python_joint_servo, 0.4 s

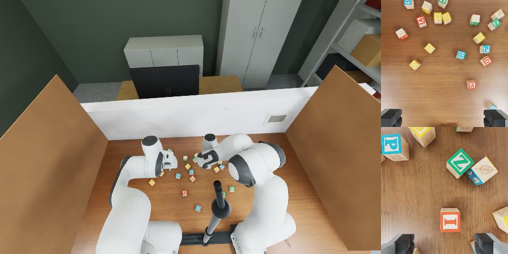R joints 15 23 5 -133 -4 156 -17, 486 -64 88, -1 0 -100, 100 -8 -1, 57. L joints -1 -38 0 -159 0 119 45, 321 237 314, -4 0 -100, -2 -100 0, 78. Camera -62 59 1166, 63 -1 -78, -5 -100 -3
right.servo_j([0.265, 0.409, 0.088, -2.317, -0.075, 2.721, -0.301])
right.gripper.move(0.057)
left.servo_j([-0.020, -0.658, -0.001, -2.781, -0.005, 2.081, 0.781])
left.gripper.move(0.078)

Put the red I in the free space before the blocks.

right.servo_j([0.259, 0.444, 0.092, -2.285, -0.086, 2.724, -0.339])
